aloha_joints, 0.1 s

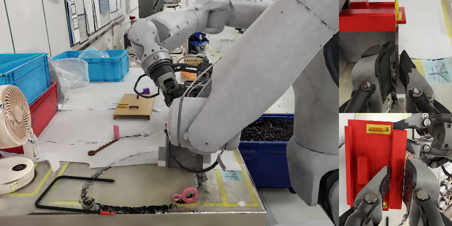R joints 14 -88 -19 -55 -102 -29 -66, 397 151 128, -42 66 -63, 8 72 69, 15. L joints -47 -51 84 -95 44 -37 54, 356 193 80, -12 -81 -57, -99 15 0, 3. Camera 447 791 400, -2 -93 -38, -100 2 0
[-0.821, -0.892, 1.463, -1.666, 0.765, -0.643, 0.937, 0.03, 0.250, -1.534, -0.332, -0.961, -1.781, -0.498, -1.146, 0.12]

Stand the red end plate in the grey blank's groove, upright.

[-0.821, -0.892, 1.463, -1.666, 0.765, -0.643, 0.937, 0.00, 0.270, -1.611, -0.362, -0.877, -1.796, -0.567, -1.198, 0.00]
